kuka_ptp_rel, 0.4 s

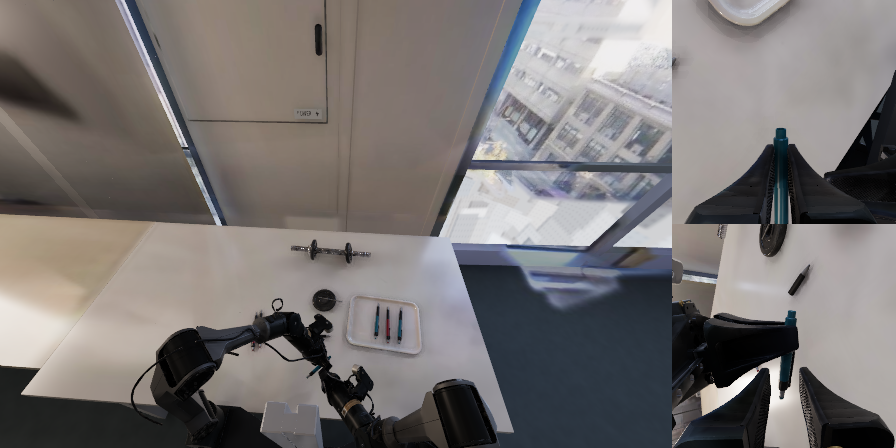R joints 100 91 -22 77 -50 51, 122 -7 97, 67 54 -51, -26 -47 -84, 23. L joints -46 96 -49 -44 40 32, 169 3 79, -12 -45 -88, -66 -63 41, 9. Camera -100 -42 952, 71 4 -71, 6 -100 1

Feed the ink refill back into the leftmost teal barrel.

R: PTP_REL {A1 -16.78, A2 -8.42, A3 0.23, A4 -11.42, A5 17.83, A6 -19.42}
R: GRIP(22.0)
L: PTP_REL {A1 2.03, A2 -0.56, A3 0.66, A4 10.42, A5 0.13, A6 6.10}
L: GRIP(0.0)
